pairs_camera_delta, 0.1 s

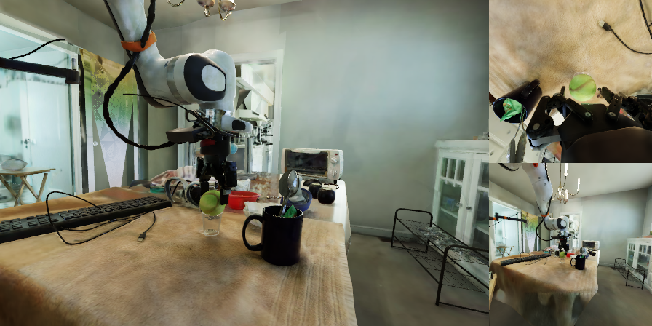R -77 94 547, -4 100 9, -64 -10 76, 88. Camera 233, 4 -99 -9

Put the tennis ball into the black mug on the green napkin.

position x=+0 y=+10 z=-1 rotation rx=-0.1 ry=+0.1 rz=-0.2
